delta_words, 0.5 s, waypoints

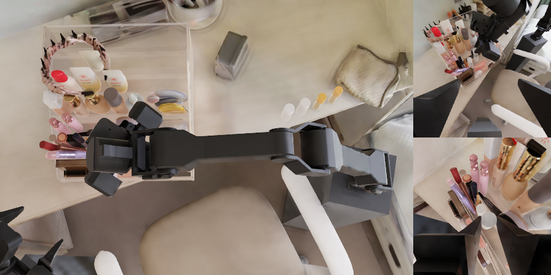R -193 1015 233, -53 77 35, 53 -2 85, 21. L -288 888 54, 47 63 61, 79 0 -61, 86. Camera 1179, 0 97 23, 100 0 0

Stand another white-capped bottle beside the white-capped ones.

R right 3 up 37 near 2 tipaway 0 close 4 L right 1 down 2 away 2 tipnear 1 tipleft 1
